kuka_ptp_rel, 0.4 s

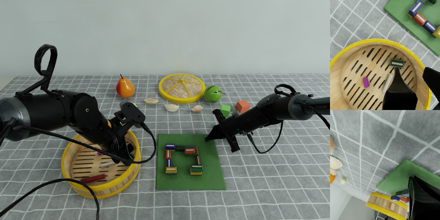R joints 6 117 -66 53 46 33, 382 -130 19, 10 60 -79, -89 -30 -34, 0. L joints -26 87 -55 -9 44 30, 286 132 91, 20 -21 -96, -78 -62 -3, 44. Camera 4 27 507, 73 -1 -68, -1 -100 0

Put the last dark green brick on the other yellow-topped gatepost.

L: PTP_REL {A1 3.99, A2 0.98, A3 2.20, A4 -4.91, A5 -1.68, A6 11.69}
L: GRIP(44.5)
